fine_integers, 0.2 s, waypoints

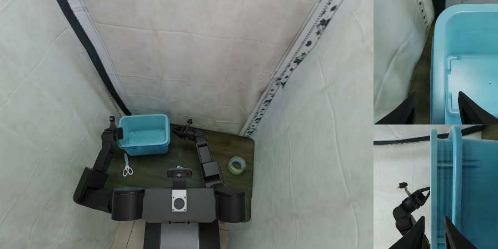R 505 56 210, 26 97 0, 0 0 -100, 22. L 471 404 236, 60 7 -80, 10 -100 -1, 44. Camera -131 -21 1348, 51 -1 -86, 0 -100 1
50462,5634,21046,-15637,2013,-2038,2151,47066,40371,23558,-29344,-1361,-9850,4434

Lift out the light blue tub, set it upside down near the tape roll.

50645,7132,21163,-15603,1978,-2007,2168,47670,40357,22697,-29396,-1349,-9874,4413
